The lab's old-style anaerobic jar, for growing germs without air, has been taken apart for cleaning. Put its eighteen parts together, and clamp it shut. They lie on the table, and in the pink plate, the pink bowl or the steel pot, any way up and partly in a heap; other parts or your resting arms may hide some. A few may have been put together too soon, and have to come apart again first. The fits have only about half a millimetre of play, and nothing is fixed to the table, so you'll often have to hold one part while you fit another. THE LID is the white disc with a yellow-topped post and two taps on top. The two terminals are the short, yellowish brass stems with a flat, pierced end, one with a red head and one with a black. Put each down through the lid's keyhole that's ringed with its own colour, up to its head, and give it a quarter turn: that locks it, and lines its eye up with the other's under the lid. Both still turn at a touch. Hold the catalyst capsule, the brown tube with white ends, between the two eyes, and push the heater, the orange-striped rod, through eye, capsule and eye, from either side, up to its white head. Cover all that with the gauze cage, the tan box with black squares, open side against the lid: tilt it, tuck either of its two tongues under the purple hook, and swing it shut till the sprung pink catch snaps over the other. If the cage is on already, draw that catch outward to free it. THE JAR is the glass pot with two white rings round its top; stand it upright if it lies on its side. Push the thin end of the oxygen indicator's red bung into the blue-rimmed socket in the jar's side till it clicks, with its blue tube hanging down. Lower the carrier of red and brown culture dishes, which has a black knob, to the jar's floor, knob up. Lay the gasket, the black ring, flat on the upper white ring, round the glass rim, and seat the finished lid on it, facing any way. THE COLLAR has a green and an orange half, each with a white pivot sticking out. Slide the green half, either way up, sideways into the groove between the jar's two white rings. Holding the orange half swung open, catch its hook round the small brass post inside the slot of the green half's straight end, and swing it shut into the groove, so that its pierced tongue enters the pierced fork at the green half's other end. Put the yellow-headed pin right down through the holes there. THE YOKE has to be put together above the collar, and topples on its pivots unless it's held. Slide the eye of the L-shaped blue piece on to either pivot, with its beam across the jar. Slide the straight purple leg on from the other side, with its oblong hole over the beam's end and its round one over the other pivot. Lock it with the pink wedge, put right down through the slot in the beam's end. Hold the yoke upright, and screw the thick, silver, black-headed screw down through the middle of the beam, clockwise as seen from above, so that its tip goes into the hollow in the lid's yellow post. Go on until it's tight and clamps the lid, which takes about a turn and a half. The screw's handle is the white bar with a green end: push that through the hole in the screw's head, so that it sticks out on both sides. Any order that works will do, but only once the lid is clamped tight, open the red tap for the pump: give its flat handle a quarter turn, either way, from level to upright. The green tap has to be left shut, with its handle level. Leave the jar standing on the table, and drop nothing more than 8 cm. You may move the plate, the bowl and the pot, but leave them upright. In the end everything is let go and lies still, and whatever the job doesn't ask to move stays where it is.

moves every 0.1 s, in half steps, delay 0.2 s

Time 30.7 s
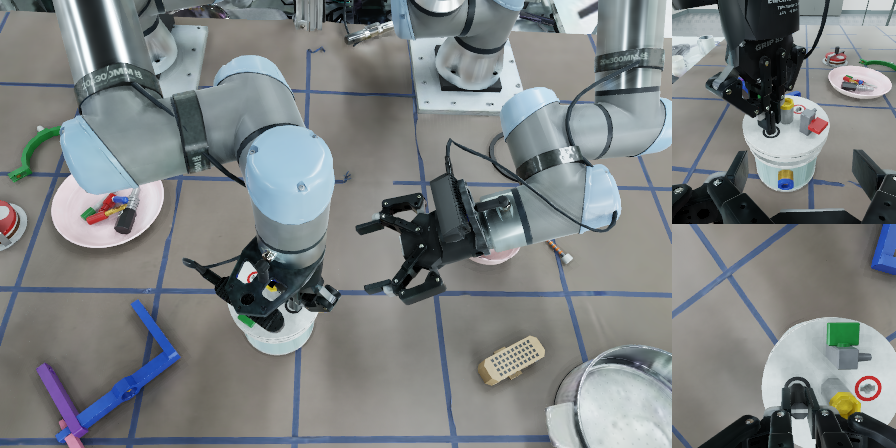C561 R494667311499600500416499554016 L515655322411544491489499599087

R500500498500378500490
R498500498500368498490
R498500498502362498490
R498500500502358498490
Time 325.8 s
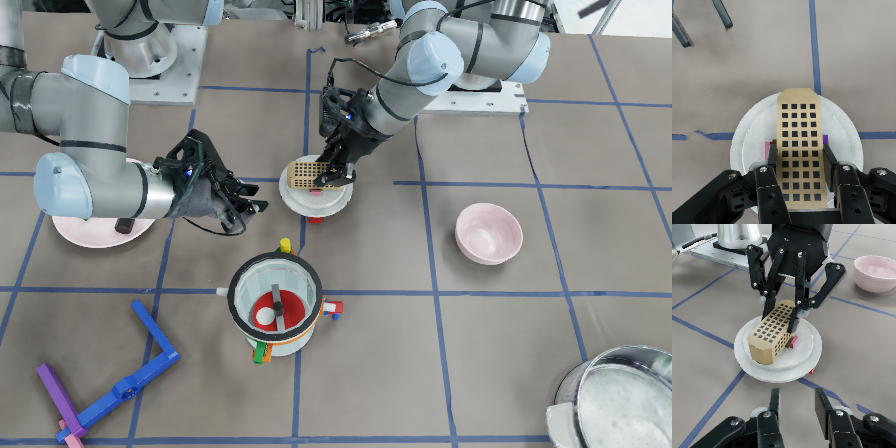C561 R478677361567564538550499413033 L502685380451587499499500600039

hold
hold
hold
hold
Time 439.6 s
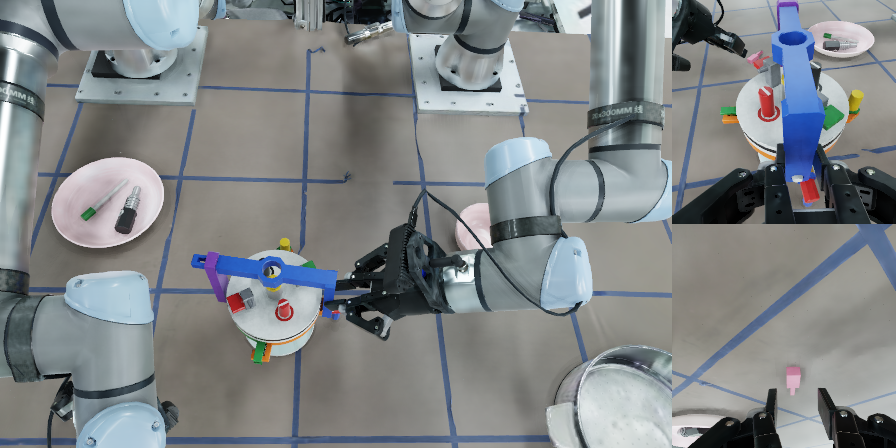C561 R421690296454577545431500428038 L507666313421560513516501599026

hold
hold
hold
hold
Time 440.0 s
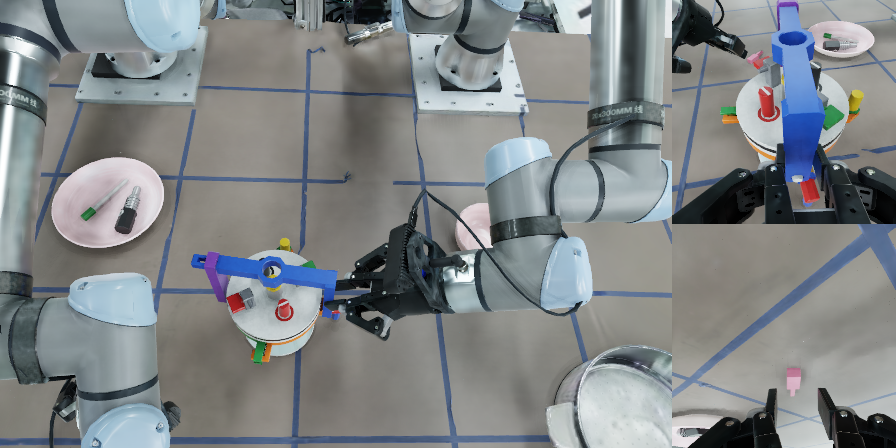C561 R421691296453576545431500428038 L507666313421560513516501599026

R494504504500500500494
R490510508500502500494
R484518514500502500494
R478522518
R480518514
R480522516
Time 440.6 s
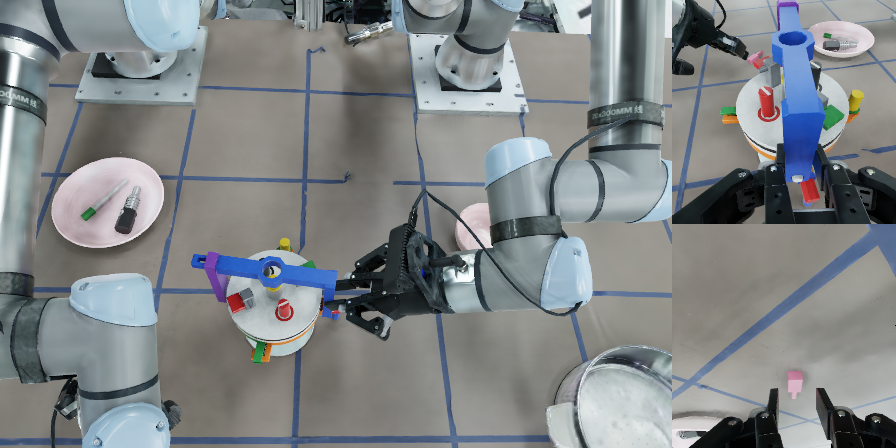C561 R420693297453576545431501428034 L507666313421560513516501599026

R478524516
R480524516
R478526518
R478526518
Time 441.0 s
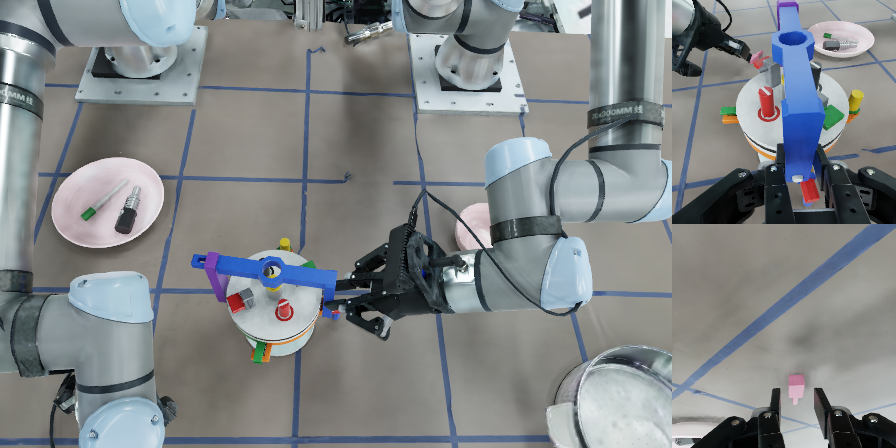C561 R418696299454576545430501428032 L507666313421560513516501599026

R480522516
R482520512
R486516510
R488510506
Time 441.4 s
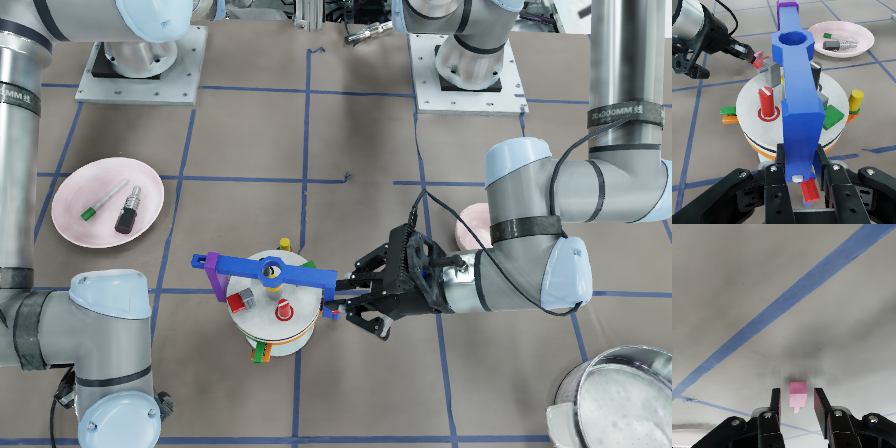C561 R416699301454576545430501428032 L507666313421560513516501599026

R492506504
R494500502498500500468
R496498500498500500468
R496498500498500500468
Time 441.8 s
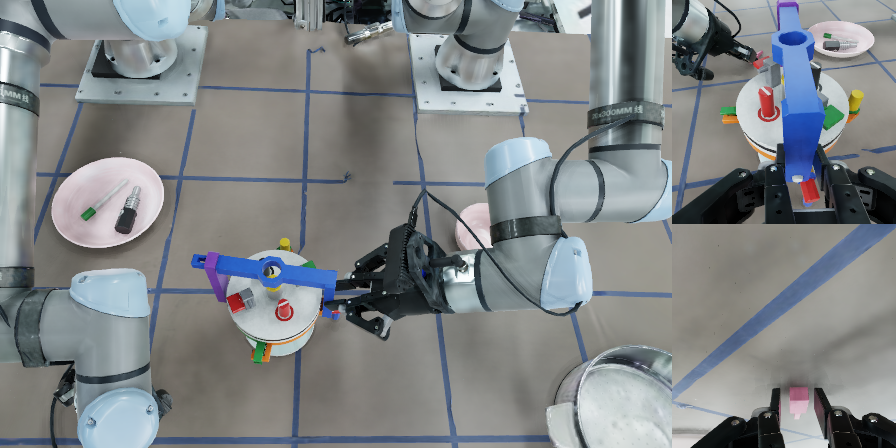C561 R415701302454576545430501428032 L507666313421560513516501599026

hold
R498498500500500500475
R500498500500500500485
R500488500500500500485
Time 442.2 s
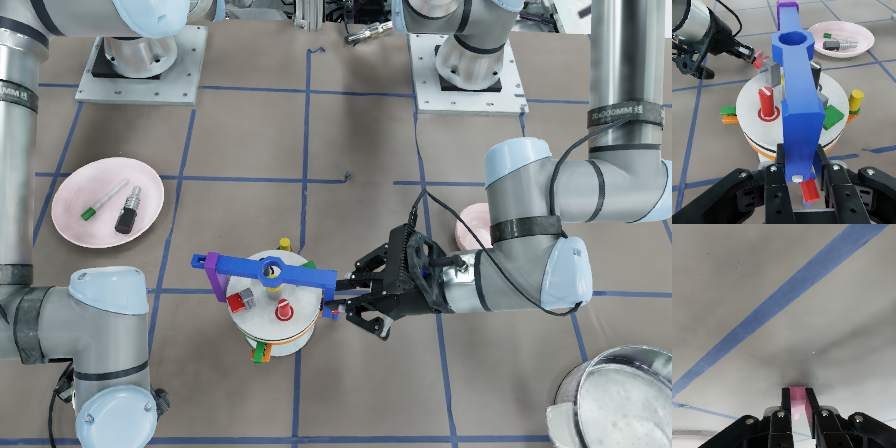C561 R414701302454576545430500428016 L507666313421560513516501599026

R502478500500500500485
R502466500
R502458500
R502462498
R502462498
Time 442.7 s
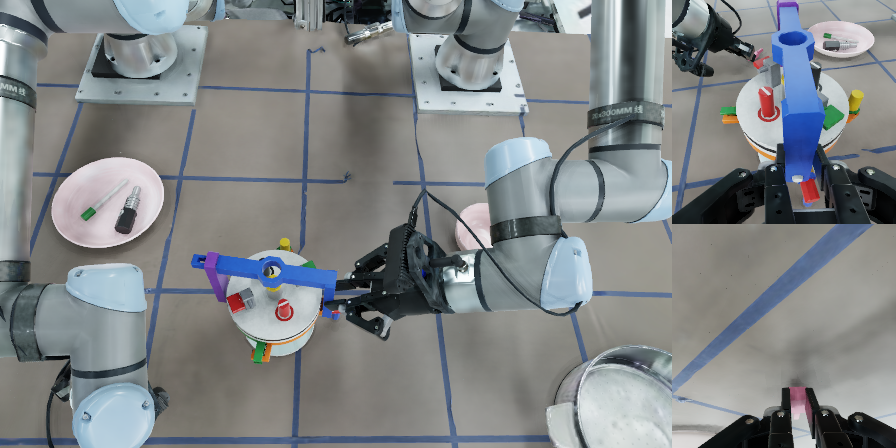C561 R414699302454576545430500428016 L507666313421560513516501599026

R502462498
R502470498
R502478500
R502486500
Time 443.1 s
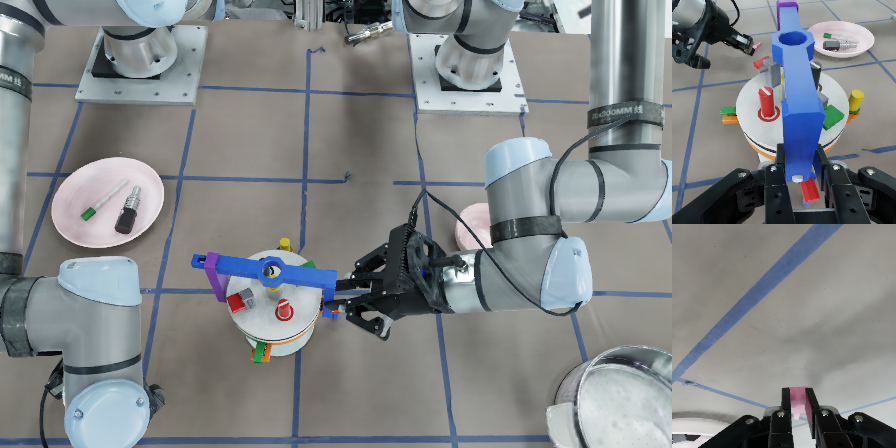C561 R414694302454576545430500428016 L507666313421560513516501599026

R502492500
R502496498
hold
hold
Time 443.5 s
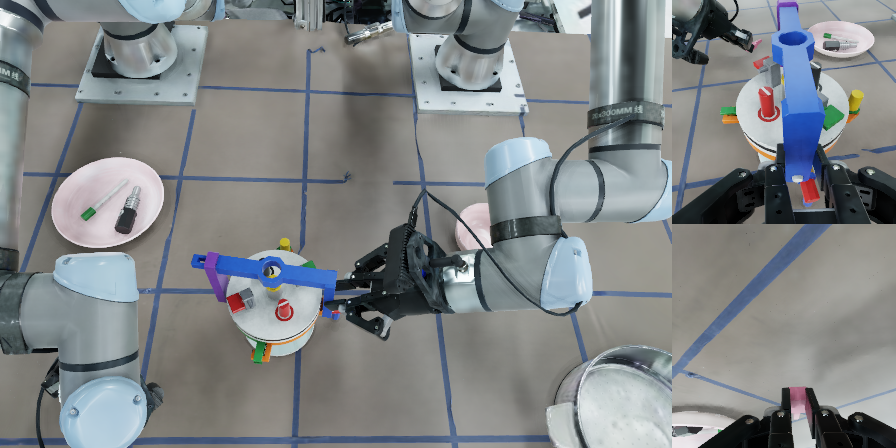C561 R414692302454576545430500428016 L507666313421560513516501599026

hold
hold
hold
R502504502
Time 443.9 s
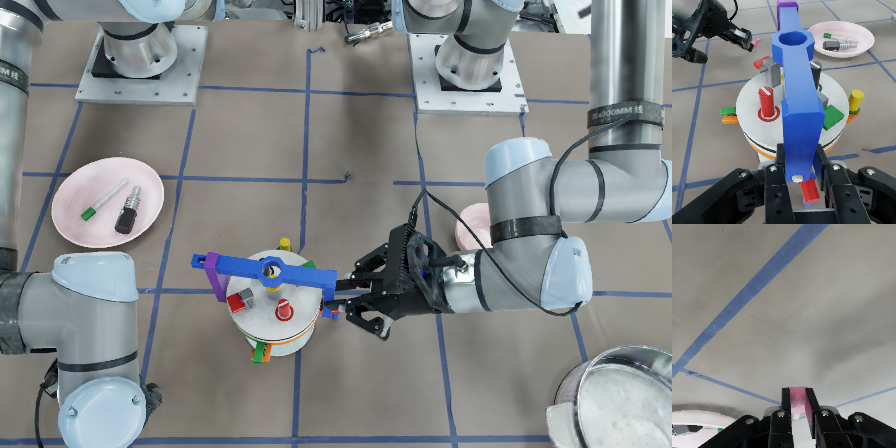C561 R414691302454577545430500428016 L507666313421560513516501599026

R500504502
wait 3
R502498504502500496490
R510488512502500486490
R524472522502502472490
R543450531499502452490
R563428537495502434490
R583406543491498418490
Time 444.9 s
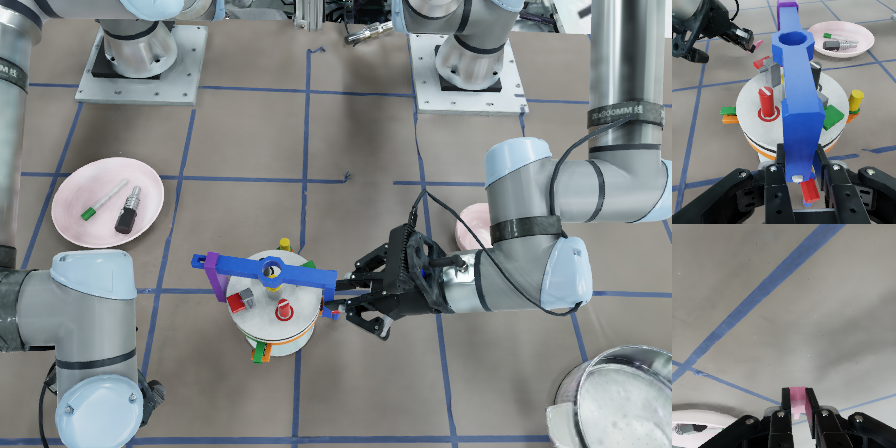C561 R416691304458578546430504428016 L507666313421560513516501599026

R599384542482494404490
R613362540474490396490
R621342536464486393490
R622328530456482393490
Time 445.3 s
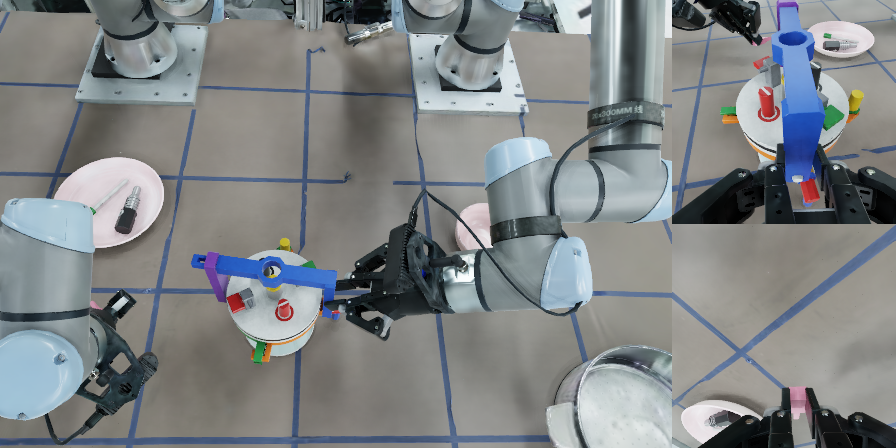C561 R425682309484589543435524428016 L507666313421560513516501599026

R618320526448480399490
R610320520445480407490
R596332516445480419490
R576354515451484435490
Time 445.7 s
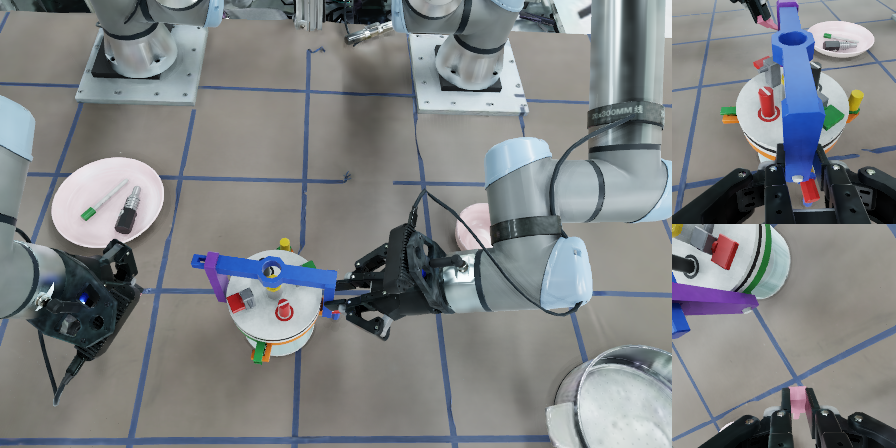C561 R440663313523593529454537419016 L507666313421560513516501599026

R556386511461488453490
R534424507474492470490
R518452504484496482490
R508474502492498490490
